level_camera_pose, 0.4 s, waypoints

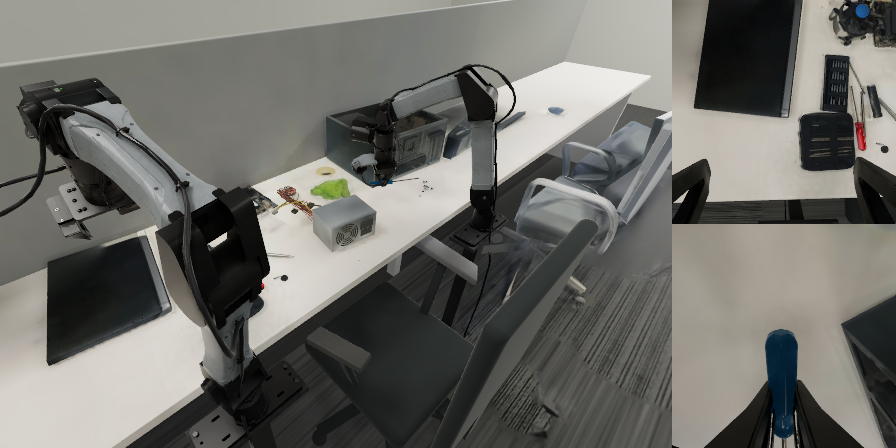R 155 580 979, 6 99 13, -14 -12 98, 16. L -371 349 464, -29 89 35, 75 -1 66, 98. Camera 647, 0 61 79, 100 0 0
R539645495506599513486488598016 L407587366471589535575499566098

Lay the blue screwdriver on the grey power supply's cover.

R526626477499600508495492600000
